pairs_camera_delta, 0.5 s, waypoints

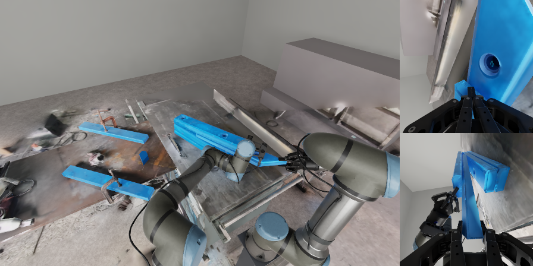R 442 159 1010, -97 -1 25, 12 85 51, 35. L 284 79 1081, 30 6 95, -27 96 2, 0. Camera 993, 0 -75 -66

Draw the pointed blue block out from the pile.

R: position x=+16 y=+14 z=-7 rotation rx=-0.4 ry=+0.5 rz=-0.5 grip=-31 | L: position x=+2 y=+8 z=+5 rotation rx=+0.1 ry=+0.4 rz=+0.3 grip=-1
